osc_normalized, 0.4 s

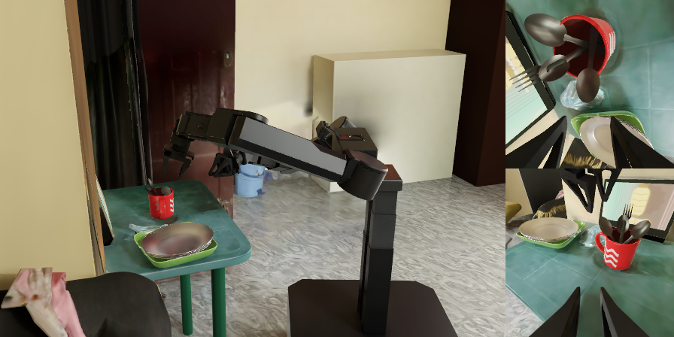R 587 -97 121, 58 79 -21, 80 -60 -1, 21. L 711 50 168, 31 16 -94, -94 -10 -33, 45. Base. Camera 393 1738 813, 3 -94 -34, -100 -3 0

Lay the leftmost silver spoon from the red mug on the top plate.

[0.006, -0.010, 0.000, -0.001, -0.001, -0.005, 0.57, 0.025, -0.052, 0.017, 0.027, -0.022, -0.027, 0.08, 0.000, 0.000, 0.000]
